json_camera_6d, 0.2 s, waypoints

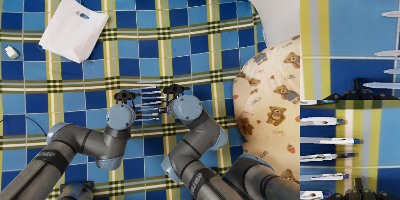R 96 50 722, -5 10 99, 100 -8 6, 0. L -101 78 710, -5 10 99, 99 -8 6, 0. Camera 734, 5 -10 -99
{"right": {"position": [0.096, 0.050, 0.722], "rotation": [-0.085, -0.992, 0.091, 0.995, -0.079, 0.059], "gripper": 0.000}, "left": {"position": [-0.101, 0.078, 0.710], "rotation": [-0.086, -0.991, 0.098, 0.995, -0.081, 0.061], "gripper": 0.000}}

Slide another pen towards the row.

{"right": {"position": [0.095, 0.036, 0.724], "rotation": [-0.084, -0.992, 0.093, 0.995, -0.079, 0.061], "gripper": 0.000}, "left": {"position": [-0.109, 0.022, 0.715], "rotation": [-0.086, -0.991, 0.097, 0.995, -0.081, 0.060], "gripper": 0.000}}
